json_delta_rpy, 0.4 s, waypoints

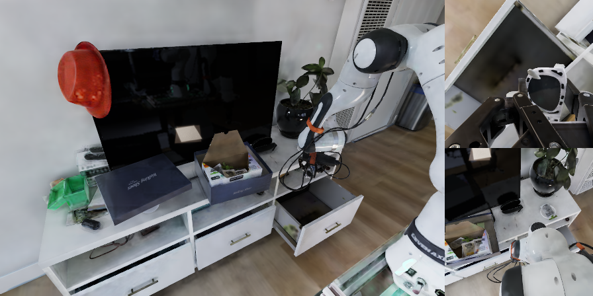R 506 -189 532, 3 -4 -100, 75 66 -1, 42. Camera -40 615 1229, 74 -40 -53, -47 -88 1

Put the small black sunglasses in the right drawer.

{"arm": {"position": {"x": -26.8, "y": -6.3, "z": -169.3}, "rotation": {"roll": 0.2, "pitch": -0.7, "yaw": 3.8}, "grip": 0.03}}
